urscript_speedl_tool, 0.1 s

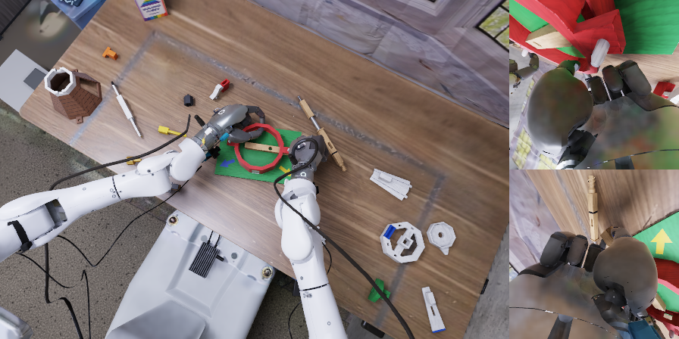R 161 908 252, 44 89 8, -16 17 -97, 17, tips -33 -154 234, -35 -185 239, -13 -152 139, 9 -147 136, 26 -157 126. L 25 904 342, 77 64 -1, 1 0 100, 8, tips -31 151 232, -32 166 233, -12 143 142, 9 141 144, 23 151 131. Camera 956, 0 97 23, 100 0 0

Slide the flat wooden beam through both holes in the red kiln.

speedl(in_tool([-0.006, -0.003, 0.000, 0.00, 0.00, 0.00]), a=5) # right
rq_move(255) # right
set_thumb([0.000, 0.000, 0.000]) # right
set_index([0.000, 0.000, 0.000]) # right
set_middle([0.000, 0.000, 0.000]) # right
set_ring([0.000, 0.000, 0.000]) # right
set_little([0.000, 0.000, 0.000]) # right
speedl(in_tool([0.000, 0.000, 0.000, 0.00, 0.00, 0.00]), a=5) # left
rq_move(255) # left
set_thumb([0.000, 0.000, 0.000]) # left
set_index([0.000, 0.000, 0.000]) # left
set_middle([0.000, 0.000, 0.000]) # left
set_ring([0.000, 0.000, 0.000]) # left
set_little([0.000, 0.000, 0.000]) # left
